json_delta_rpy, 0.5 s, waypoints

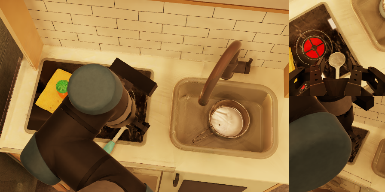R 351 -65 103, 19 -10 -98, -49 -87 0, 50. Camera 75 -137 909, 38 4 -92, 12 -99 0

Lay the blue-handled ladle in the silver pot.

{"arm": {"position": {"x": 4.1, "y": -0.5, "z": -16.3}, "rotation": {"roll": -0.5, "pitch": -0.4, "yaw": -0.2}, "grip": 0.12}}
